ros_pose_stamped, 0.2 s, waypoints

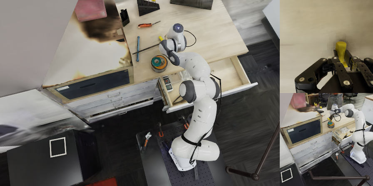R 800 -151 25, 25 0 -97, 1 100 1, 21. Camera 115 285 1269, 27 -9 -96, -29 -96 0
pose: {position: {x: 0.8005, y: -0.1508, z: 0.0255}, orientation: {x: 0.007, y: 0.992, z: 0.003, w: 0.125}}
gripper: {position: 0.0215}

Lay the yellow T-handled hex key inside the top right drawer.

pose: {position: {x: 0.7838, y: -0.1907, z: 0.0694}, orientation: {x: 0.009, y: 0.993, z: 0.002, w: 0.119}}
gripper: {position: 0.0002}
